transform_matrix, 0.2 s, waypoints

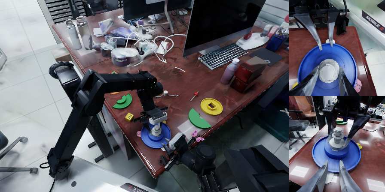R 254 -48 20, 40 87 -28, 91 -41 3, 25. L 291 13 32, -49 -51 -71, -72 69 0, 44. Camera -43 -61 654, 61 24 -75, 36 -93 0
right matrix: 0.084 0.911 0.404 0.254 0.268 -0.411 0.871 -0.048 0.960 0.035 -0.279 0.020; gripper: 0.025
left matrix: -0.491 -0.721 -0.489 0.291 -0.514 0.693 -0.506 0.013 0.703 0.003 -0.711 0.032; gripper: 0.044

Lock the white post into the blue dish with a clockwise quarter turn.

right matrix: 0.127 0.905 0.406 0.252 0.290 -0.425 0.857 -0.051 0.948 0.009 -0.317 0.009; gripper: 0.024
left matrix: -0.492 -0.720 -0.489 0.291 -0.513 0.694 -0.506 0.013 0.703 0.002 -0.711 0.032; gripper: 0.000
